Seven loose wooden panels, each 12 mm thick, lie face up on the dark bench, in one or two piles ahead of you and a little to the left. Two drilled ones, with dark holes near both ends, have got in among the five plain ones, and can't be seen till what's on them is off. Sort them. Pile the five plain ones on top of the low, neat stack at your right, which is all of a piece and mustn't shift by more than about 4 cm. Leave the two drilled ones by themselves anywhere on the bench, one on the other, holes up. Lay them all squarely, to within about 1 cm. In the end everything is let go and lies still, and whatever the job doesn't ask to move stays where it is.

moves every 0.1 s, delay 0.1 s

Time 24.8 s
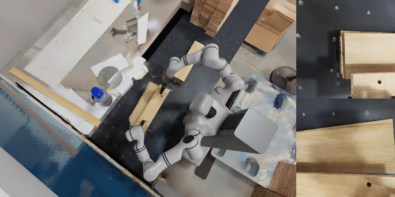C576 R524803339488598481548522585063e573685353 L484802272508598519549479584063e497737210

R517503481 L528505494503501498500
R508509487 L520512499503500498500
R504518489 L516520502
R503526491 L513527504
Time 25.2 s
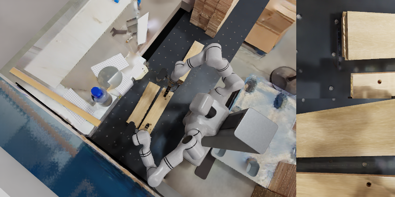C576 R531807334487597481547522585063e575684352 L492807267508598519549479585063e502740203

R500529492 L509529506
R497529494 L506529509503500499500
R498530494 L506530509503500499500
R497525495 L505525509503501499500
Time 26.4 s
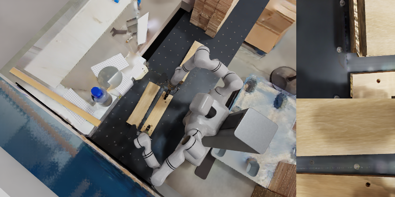C576 R533827335486597480547525585063e566696356 L493827266510597523550475583063e510753200

R504484506 L497484493
R504469502 L500471493
R506459501 L503461493
R504461500 L502463493
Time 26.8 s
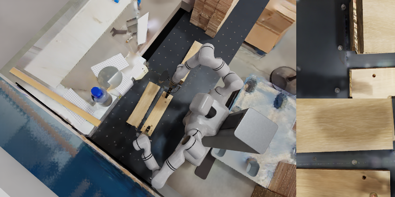C576 R535818336486597480547524585063e571690357 L493818264511597524549474583063e509748198

R504468500 L501470493
R503483501 L500484495
R501494502 L498496496
R502500503 L499501497
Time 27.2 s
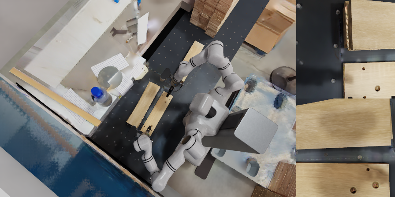C576 R536808335486597480547525585063e577682355 L494808263510597523550475583063e507742197

R502500503 L499501497
R502500503 L499501497
R502500502 L498501498
L498500498
hold
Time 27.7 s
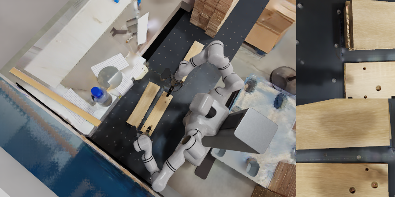C576 R536807335486597480547524585063e578682355 L494808262510597523550475583063e507742197

hold
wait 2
R493499505501500502500 L494499504
R486497509502500504500 L487498508
R475495514503500508500 L478495515500500501500
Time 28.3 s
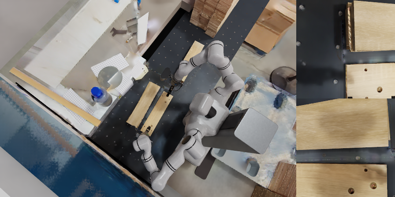C576 R535807337485597481546524585063e578682355 L492807263510597522549476584063e506741199

R470494517504500510500 L473494519
R476495515503500507500 L478494517
R477495514503500507500 L479495517500499500500
R476495514503500507500 L478495517
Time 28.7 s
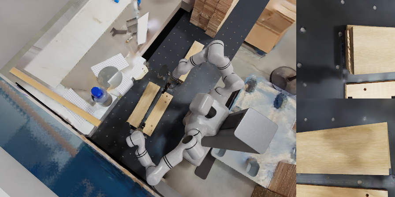C576 R525805342474595485543525587063e578682355 L483806268509597522549477584063e500740206

R476495514503500507500 L479494517
R481497511503500506500 L484496514
R489499507502500503500 L491498509
R491499505501499502500 L493499507
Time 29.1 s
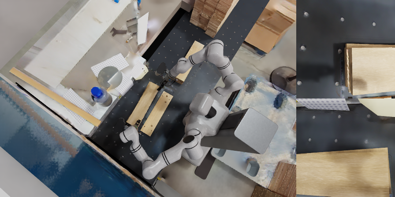C576 R517803347466593489541525587063e578683356 L475804274508597522549477584063e496738213

R490499505501499503500 L493499506
R491500504501500503500 L493499507
R492500504 L494499506
R494500503501500502500 L495500505
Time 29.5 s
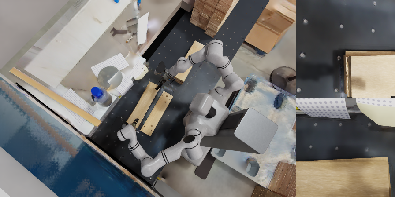C576 R513803349463592490540525588063e577683357 L471803276508597522549477584063e494737216

R494500503 L496500505
R495500502501499502500 L496500505
R494500503 L496500505
R496501501 L498500503
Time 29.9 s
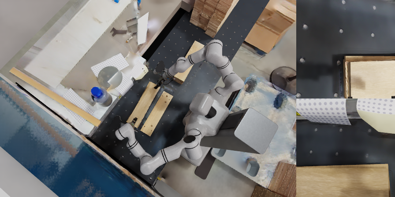C576 R511802351460591491539525588063e577684357 L469803277508597522549477584063e493737218

R498500501 L500500502
hold
hold
hold
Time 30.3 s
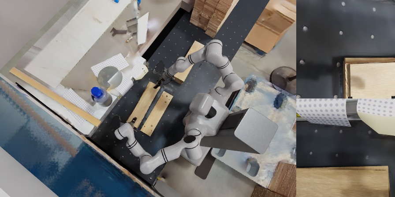C576 R510802351460591491539525589063e577685358 L469803278508597522549477584063e493737219

hold
R497507500 L498508503
R494514502500500501500 L496514504500500499500
R494522503 L495521505
R494526503 L495524506
R497524500 L499523504
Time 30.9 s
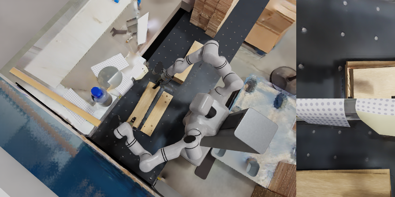C576 R508808352459591491539526589063e574689359 L467809279509597522549477584063e493739221

R499521499 L501520503
R498513496 L502512504
R497506494 L504506506
R494502490 L505502510
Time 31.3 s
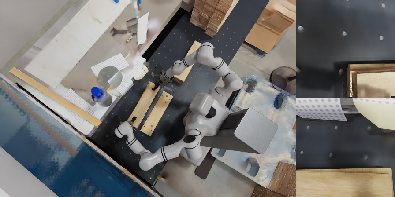C576 R507815351460591491539526589063e570694359 L467815280509597522548476584063e493743222

R492500488 L506500512
R494499491 L504499510
R496498492 L504497509
R498491494 L506491510
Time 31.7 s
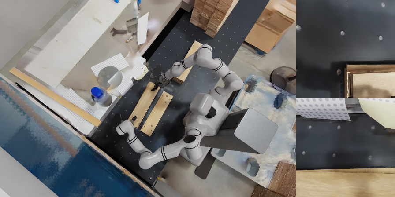C576 R506815350460591492539525589063e568694357 L468816281508598520548479585063e493743224

R499485495 L507485511503501499500
R503475502 L512474517504501499500
R509469508 L517468523504501499500
R512468512 L521467527504502500500
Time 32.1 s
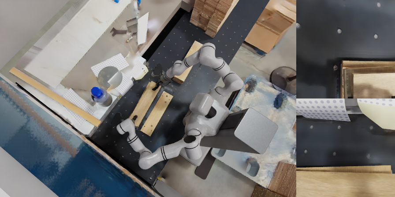C576 R509810351461592492539525589063e572689357 L470810283509598519547479586063e492741224

R513468513 L523468528503502500500
R510475509 L519474524503503499500
R505481505 L514480520503503499500
R500489499 L510488514503501499500
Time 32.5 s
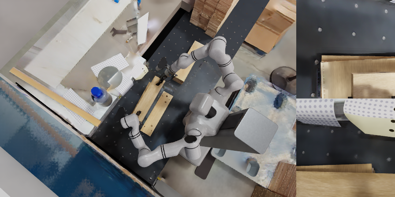C576 R515800357461592492539525589063e582683361 L476801289509598519547479585063e490737228

R497494496 L507493511504501499500
R496497494 L505495510504501499500
R496497495 L505496510503501499500
R496497495 L505496510503502499500
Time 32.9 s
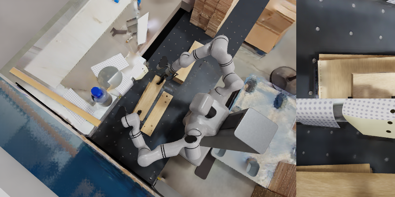C576 R516799358460592492539525589063e583681362 L477800290509598519547479586063e490736228

R496497495 L505496510503502499500
R496497494 L505496510504501499500
R496497494 L505496510504501499500
R496497495 L504496510503501499500
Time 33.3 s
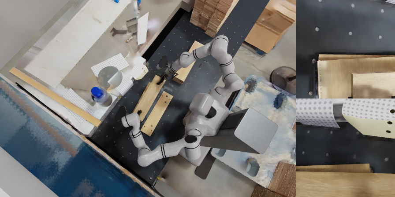C576 R516799358460592492539525589063e583681362 L477800290509598519548479585063e490736229

R496497495 L504496510503501499500
R496497495 L504496510503501499500
R496497494 L505496510503501499500
R496497494 L505496510503501499500
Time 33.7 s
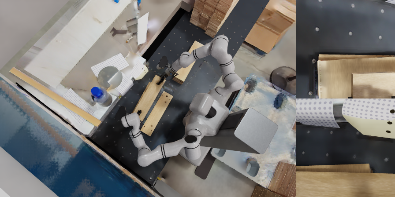C576 R516799358460591492539525589063e584681362 L477800290509598519548479585063e490736229

R501497500 L510496515504501499500
R507497505 L515496520504501499500
R515498513 L524496529504502499500
R521498519 L530496535504502498500
R516497516 L525496531505503498500
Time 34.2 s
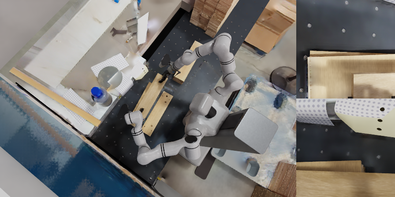C576 R521799363461592492538524589063e588681366 L483799295509598519547479586063e490737231

R516497516 L525496531505503499500
R520498518500500501500 L529497534504502499500
R524498520 L532496537504503499500
R524498521 L532495537505502498500
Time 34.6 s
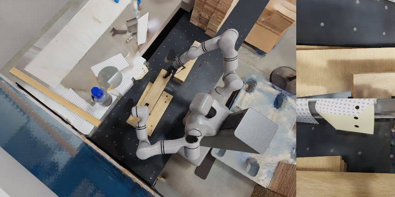C576 R530799372460591493538524589063e597681372 L491799304509597521547477585063e489738238

R525498521 L532495537505502498500
R525498520499501500500 L532496536504502499500
R525499520 L532496536504503499500
R524499520 L533496536505503498500
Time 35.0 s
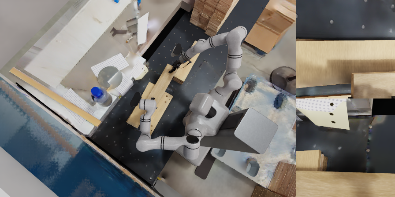C576 R541799382460592494539523589063e609682377 L502799314510597522547476585063e490739248

R524498520 L533496536505502498500e507506529
R525499520 L533495536504502498500e509505531
R525499519498502500500 L534495535504502498500
R525499518498502500500 L533496534504502498500
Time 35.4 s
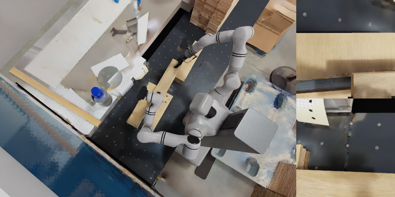C576 R552798393460592495539522590063e619684380 L512799325511597524548474584063e492740259

R525499519 L533496534504502498500
R525499519 L533495535504501498500
R525500519498502500500 L534495534504502498500
R525500518498502500500 L533496533504502498500
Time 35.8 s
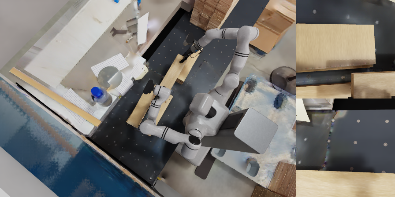C576 R562798404460592496539521589063e625686381 L523799336512596525548472583063e497740269

R524500517 L533496533503501498500
R524500517497501500500 L533496533503501498500
R524500518497501500500 L533496533504501498500
R523500517 L533496532504501498500
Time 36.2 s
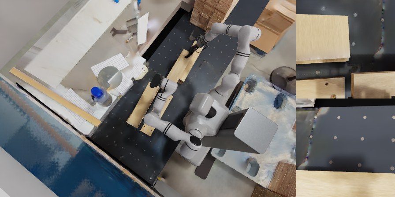C576 R574798415461592496541521589063e629688382 L534799347513595527548470583063e503738280

R522501516 L532497531503502499500
R522501516 L532497531503501499500
R522501517 L533496531503501498500e526497523
R522502517 L533496531503501498500
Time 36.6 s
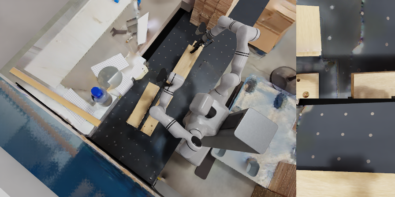C576 R585798425461592497541521589063e629692385 L544799358513595529548469582063e511737289

R521504517 L533499531503501498500
R521506516498501501500 L533501530503501498500
R517506512 L528500526502501498500
R513511508 L525505522502501498500
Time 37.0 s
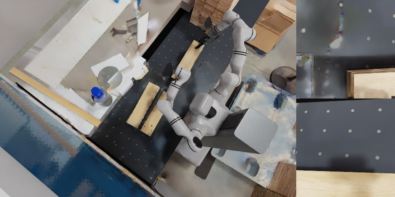C576 R595799435462592497542520588063e629699389 L554800368514594530549467581063e521735296

R510517507 L523511521503500498500
R504518500497499501500 L517512514502501498500
R498516494497499501500 L510510508e503499501
R495508497497499502500 L502504501e491498497
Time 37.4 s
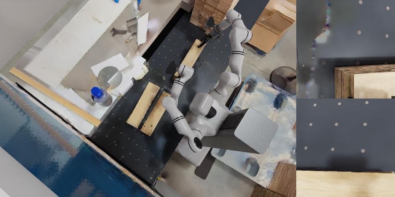C576 R601804440462593498543520588063e629707392 L560805373515594530549467581063e527736299

R499503503498500502500 L499496497503499498500
R500501504 L496495494
R502501505 L493497492
R500496502 L494494495
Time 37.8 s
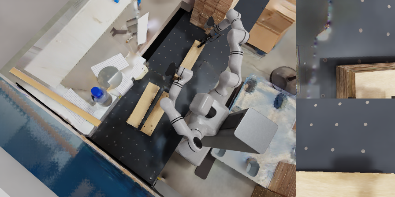C576 R601805441461592496542522588063e629711394 L560805371516593532548464580063e524736297

R499492500 L496490498
R501484499501500499500 L501482498e496484500
R504479499502500499500 L504477497e497480500
R505478500503501499500 L504476499
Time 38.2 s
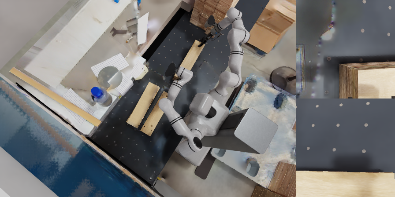C576 R601801440461592495542522588063e629710393 L560801369516594531548465580063e521733296

R506482500 L504480498
R503489500 L503488499
R501496500 L501495501
hold
